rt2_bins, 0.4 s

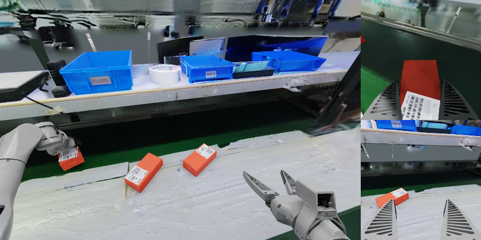R 348 -263 217, 93 0 -36, 1 -100 3, 119. L 612 636 67, 52 42 -75, 63 -78 0, 105. Base. Camera 53 27 657, 81 -1 -58, -1 -100 0

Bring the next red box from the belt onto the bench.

0 128 128 128 128 128 128 2 89 110 144 129 123 87 118 128 128 128
